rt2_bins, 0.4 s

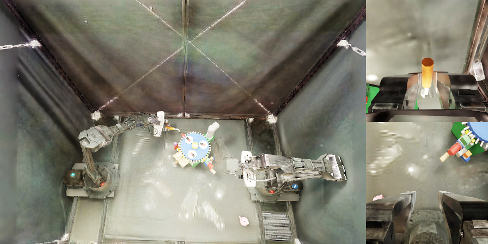R -2 -255 275, -1 29 -96, 100 0 -1, 30. L 322 93 62, 15 -46 -87, 97 -11 23, 14. Camera -223 0 1250, 44 0 -90, 2 -100 1

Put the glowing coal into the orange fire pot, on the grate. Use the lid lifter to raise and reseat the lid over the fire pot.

0 128 128 128 128 128 128 126 128 129 119 124 159 141 255
